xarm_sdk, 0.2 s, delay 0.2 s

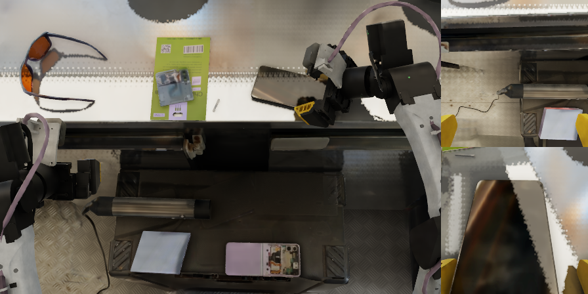R 453 -89 252, 20 79 -57, 97 -26 -2, 93. L 266 355 311, 47 2 -88, 0 -100 -2, 94. Camera 32 11 1111, 33 7 -94, 2 -100 -7
right.set_servo_cartesian([452.9, -89.2, 252.3, -178.0, -55.0, 73.3])
right.set_gripper_position(839)
left.set_servo_cartesian([266.3, 355.1, 311.3, -178.6, -28.0, -0.8])
left.set_gripper_position(850)

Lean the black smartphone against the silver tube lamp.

right.set_servo_cartesian([447.3, -88.2, 245.5, -178.1, -53.5, 72.9])
right.set_gripper_position(850)
left.set_servo_cartesian([266.4, 355.1, 311.5, -178.6, -28.1, -0.8])
